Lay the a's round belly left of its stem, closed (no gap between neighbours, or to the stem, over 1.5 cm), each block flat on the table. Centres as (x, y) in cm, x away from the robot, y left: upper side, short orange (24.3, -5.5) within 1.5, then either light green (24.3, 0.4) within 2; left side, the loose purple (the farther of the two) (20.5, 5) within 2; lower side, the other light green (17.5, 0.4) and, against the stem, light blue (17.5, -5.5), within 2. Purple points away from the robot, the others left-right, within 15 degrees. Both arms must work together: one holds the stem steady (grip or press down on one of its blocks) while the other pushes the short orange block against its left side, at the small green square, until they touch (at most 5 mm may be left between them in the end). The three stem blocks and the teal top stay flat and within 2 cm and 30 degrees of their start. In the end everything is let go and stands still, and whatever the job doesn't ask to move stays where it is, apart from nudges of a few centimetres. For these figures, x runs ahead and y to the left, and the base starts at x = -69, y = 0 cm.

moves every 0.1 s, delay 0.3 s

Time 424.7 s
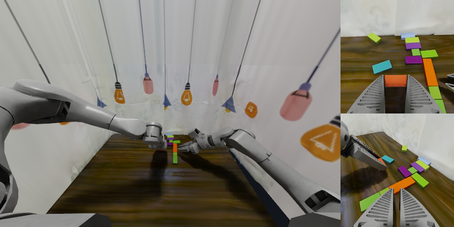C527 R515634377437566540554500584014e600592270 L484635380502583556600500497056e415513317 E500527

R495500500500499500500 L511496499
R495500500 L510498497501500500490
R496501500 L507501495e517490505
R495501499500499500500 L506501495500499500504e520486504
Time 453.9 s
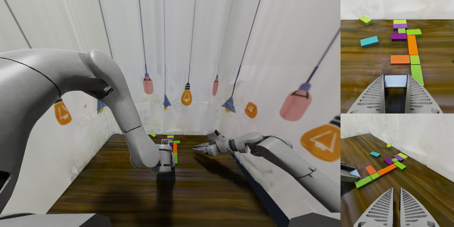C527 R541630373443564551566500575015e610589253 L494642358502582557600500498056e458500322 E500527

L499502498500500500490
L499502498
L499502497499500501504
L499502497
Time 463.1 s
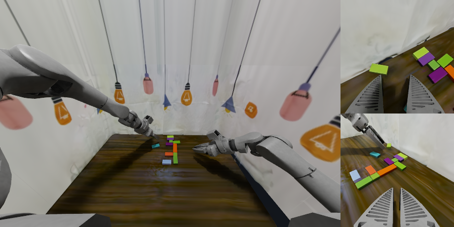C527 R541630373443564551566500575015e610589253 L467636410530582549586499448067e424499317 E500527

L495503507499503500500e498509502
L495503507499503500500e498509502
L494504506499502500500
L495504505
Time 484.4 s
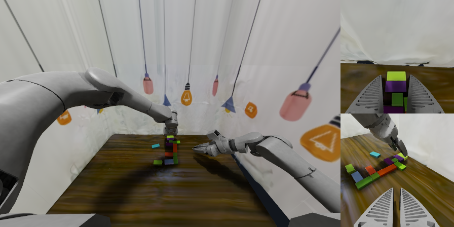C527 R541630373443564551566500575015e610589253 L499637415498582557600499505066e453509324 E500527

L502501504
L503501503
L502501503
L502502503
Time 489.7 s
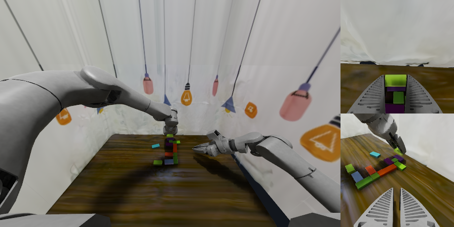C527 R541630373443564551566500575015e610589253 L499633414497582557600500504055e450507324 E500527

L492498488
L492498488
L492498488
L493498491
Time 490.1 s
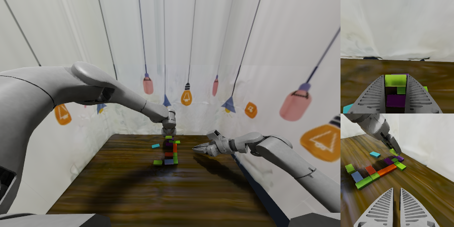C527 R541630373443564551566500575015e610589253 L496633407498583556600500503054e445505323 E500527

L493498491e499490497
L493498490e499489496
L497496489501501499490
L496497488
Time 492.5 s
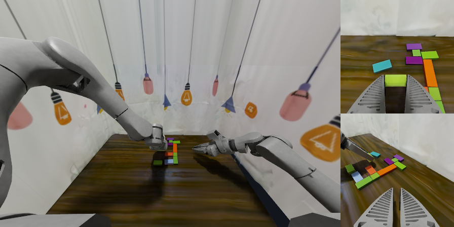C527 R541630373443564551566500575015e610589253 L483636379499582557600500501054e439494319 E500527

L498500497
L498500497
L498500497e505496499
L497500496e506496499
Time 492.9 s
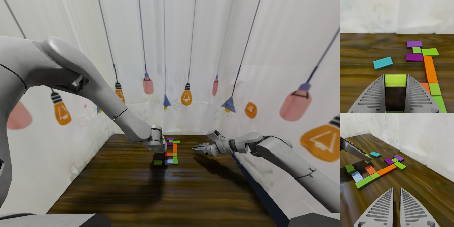C527 R541630373443564551566500575015e610589253 L482636377500582557600500500054e439494319 E500527

L500499497
L500500496
L499501496
L499501496
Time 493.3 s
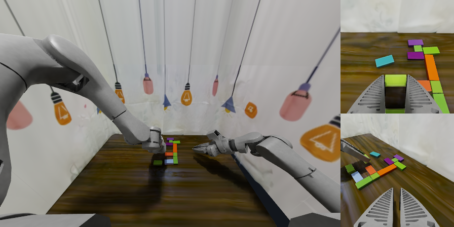C527 R541630373443564551566500575015e610589253 L481637375500582557600500501054e440493319 E500527

L499500496
L499500496
L499500497500501500490
hold
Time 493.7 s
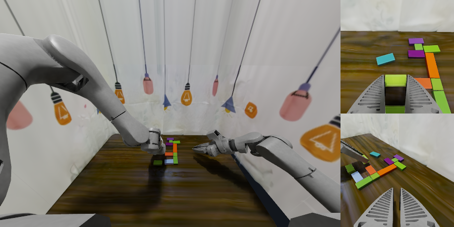C527 R541630373443564551566500575015e610589253 L480637374499582557600500501054e440493319 E500527

hold
hold
hold
hold
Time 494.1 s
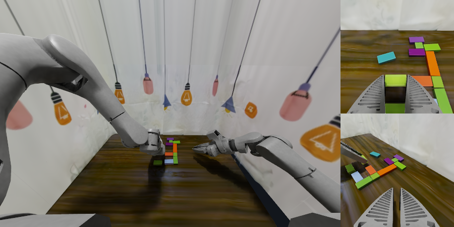C527 R541630373443564551566500575015e610589253 L480637373500582557600500500054e440494319 E500527

hold
L501502500
L501504499
L501506499
L500506500500501500490
L500504501
L500504501
L501505501
L501505501
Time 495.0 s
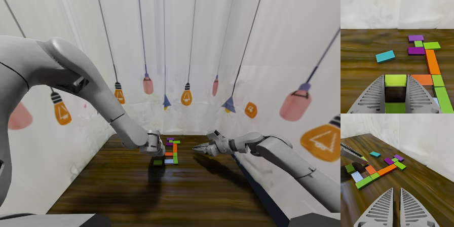C527 R541630373443564551566500575015e610589253 L480639372500583556600500499054e441495320 E500527

L501505501
L500503501
L500503501
L500504501e507502501
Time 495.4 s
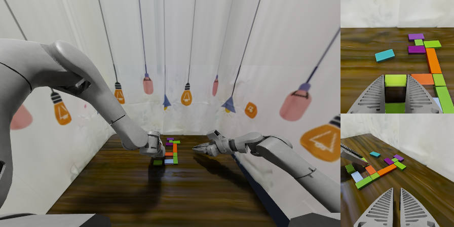C527 R541630373443564551566500575015e610589253 L480641372501583556600500499054e441496320 E500527

L500503501e507502501
hold
hold
hold
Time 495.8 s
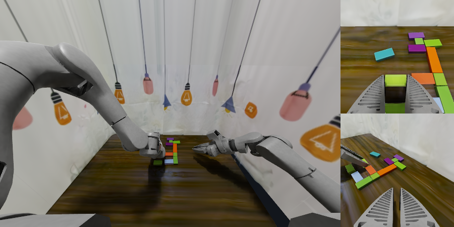C527 R541630373443564551566500575015e610589253 L480642372501583556600500498054e442497321 E500527

L500500501501499500514
L500500501501500500513
L499501500500500500510
hold
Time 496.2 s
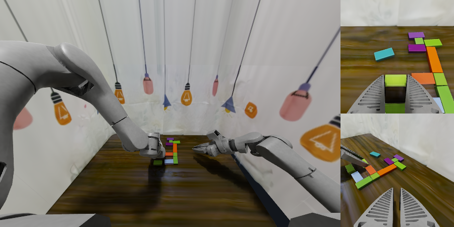C527 R541630373443564551566500575015e610589253 L481642373501582557600500499056e443497321 E500527

hold
hold
L501494500
L501488500
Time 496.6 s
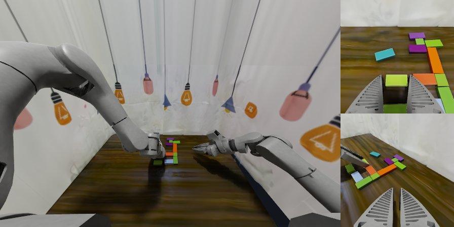C527 R541630373443564551566500575015e610589253 L480643372500582557600500499065e443497321 E500527

L500484500
L498488500
L501492505500499500506
L503494510500499500506
L504494513
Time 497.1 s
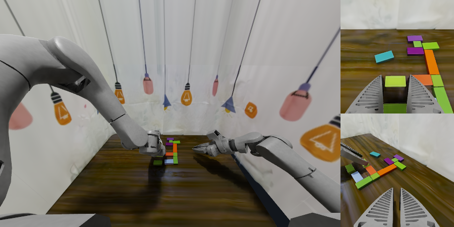C527 R541630373443564551566500575015e610589253 L481638373501582557600500498065e442494319 E500527

L503496510
L504498511
L505500512500499501500
L506501512
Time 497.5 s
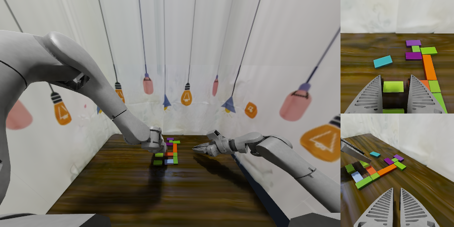C527 R541630373443564551566500575015e610589253 L483636377501582557600499499071e442492319 E500527

L505502511e498507503
L505502512499499500500e496508503
L504502513
L503502510
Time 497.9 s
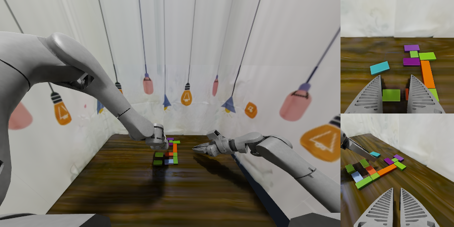C527 R541630373443564551566500575015e610589253 L485635382500582558600500499071e443493319 E500527

L504502510500499501500
L506502511
L506502512499499500500
L505502511e499508503
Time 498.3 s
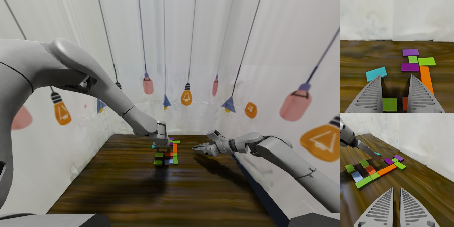C527 R541630373443564551566500575015e610589253 L487635387500582557600500501071e443495320 E500527

L506501512500499500500e499509503
L504502512
L504502510
L505502510499499501500
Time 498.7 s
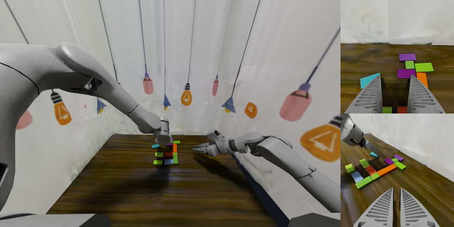C527 R541630373443564551566500575015e610589253 L490635392500582557600499501071e444496321 E500527

L506502511
L506502512
L506502511e501510503
L507502511500499500500e501510503
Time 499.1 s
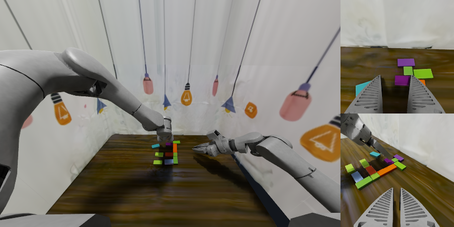C527 R541630373443564551566500575015e610589253 L492635397499582557600500503071e446499322 E500527

L503503510
L503503509
L503502505
L503503504
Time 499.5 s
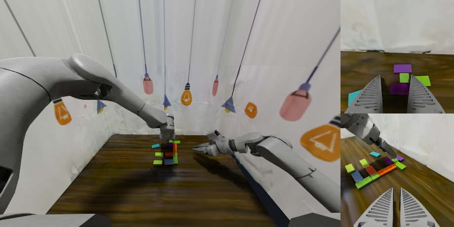C527 R541630373443564551566500575015e610589253 L495635402498582557600500504071e447501323 E500527

L504503505
L505503506499499500500
L505503505
L504502504e500508502
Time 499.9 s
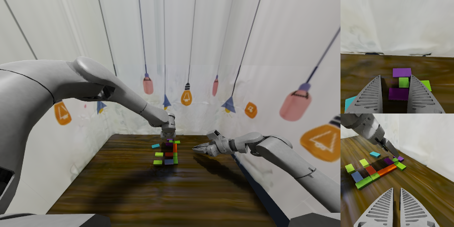C527 R541630373443564551566500575015e610589253 L496636405498582557600500504071e449503323 E500527

L503502504e498508502
L500504504
L500503504
L502502503
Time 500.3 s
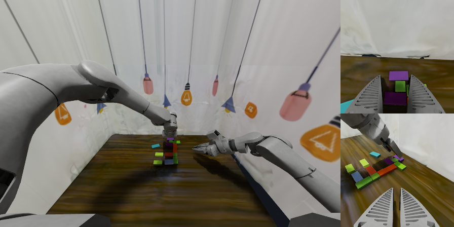C527 R541630373443564551566500575015e610589253 L498636408498582557600500504071e450505324 E500527

L503501503
L503502503
L503502503
L503502503500499500500
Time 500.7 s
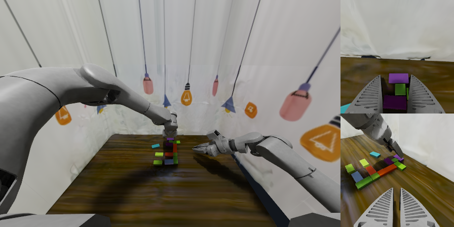C527 R541630373443564551566500575015e610589253 L498636410497582557600500505071e451506324 E500527

L504502503
L503502502
L502502502
L502502502
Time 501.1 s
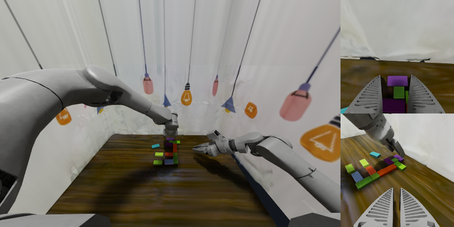C527 R541630373443564551566500575015e610589253 L499637411497582557600500505071e452507324 E500527

L502502501
L502502499
L502501498
L501501498
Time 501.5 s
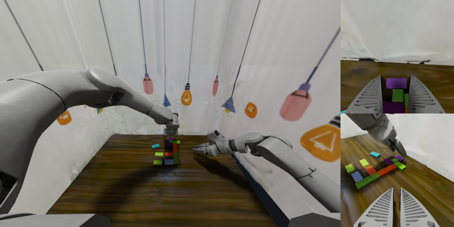C527 R541630373443564551566500575015e610589253 L499637413496582557600500506071e453508324 E500527

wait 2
L501503499
L501504499
L501505499
L500505500
L500505500
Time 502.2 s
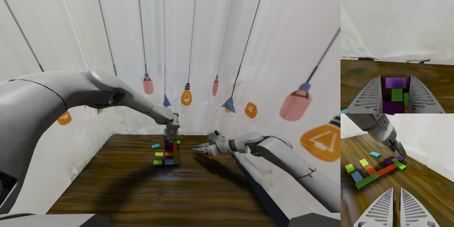C527 R541630373443564551566500575015e610589253 L500638412496582557600500506071e454509324 E500527

L499503501
L499502502
L499503503
L499504503e496506501
